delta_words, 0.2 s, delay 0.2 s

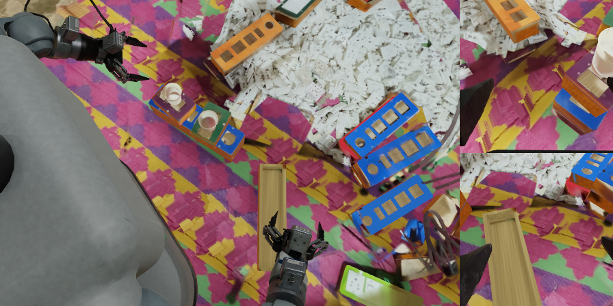R 167 907 81, 26 63 73, 96 -8 -26, 101. L -230 931 513, 79 60 9, 12 -1 -99, 101. Camera 1126, 0 97 26, 100 0 0

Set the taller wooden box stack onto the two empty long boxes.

R left 27 down 19 away 57 tipnear 3 ccw 11 tipright 1 L left 27 down 25 away 2 cw 6 tipleft 1
